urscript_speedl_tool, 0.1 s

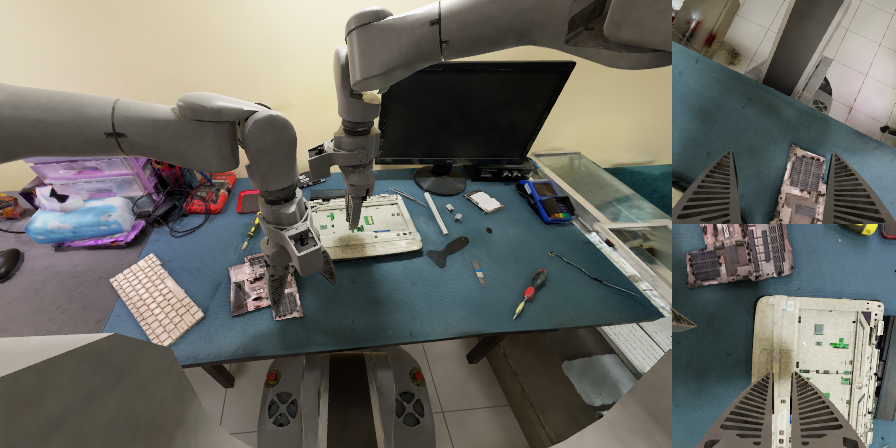R 35 472 471, -1 100 0, -16 0 99, 22. L -67 504 289, 9 98 -15, -87 0 -50, 119. Base. Head 0 44. Camera 572, 0 71 70, 100 1 0

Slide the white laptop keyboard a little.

speedl(in_tool([0.000, 0.000, 0.000, 0.00, 0.00, 0.00]), a=5) # right
rq_move(206) # right
speedl(in_tool([0.000, 0.000, 0.000, 0.00, 0.00, 0.00]), a=5) # left
rq_move(2) # left
set_base([0.007, 0.050, 0.08])
set_head([0.00, 0.00])
